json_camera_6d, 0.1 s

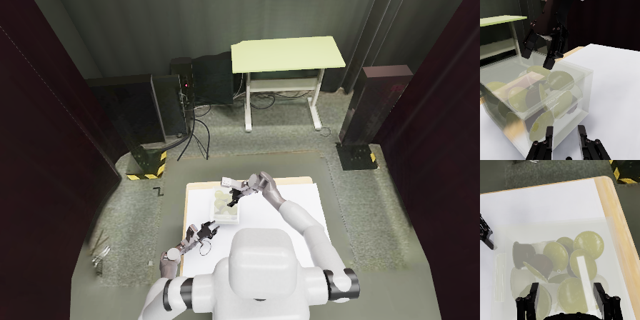R -54 212 1405, -56 41 72, 13 -82 56, 70. L -132 350 1371, 75 -44 49, 65 62 -44, 31. Camera 1405, -2 -57 -82
{"right": {"position": [-0.054, 0.212, 1.405], "rotation": [-0.820, -0.406, -0.403, 0.127, -0.817, 0.563], "gripper": 0.070}, "left": {"position": [-0.132, 0.350, 1.371], "rotation": [0.113, -0.651, -0.751, 0.649, 0.621, -0.440], "gripper": 0.031}}

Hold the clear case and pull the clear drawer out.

{"right": {"position": [-0.053, 0.216, 1.410], "rotation": [-0.821, -0.404, -0.403, 0.126, -0.817, 0.563], "gripper": 0.070}, "left": {"position": [-0.123, 0.340, 1.380], "rotation": [0.114, -0.651, -0.750, 0.652, 0.619, -0.438], "gripper": 0.030}}
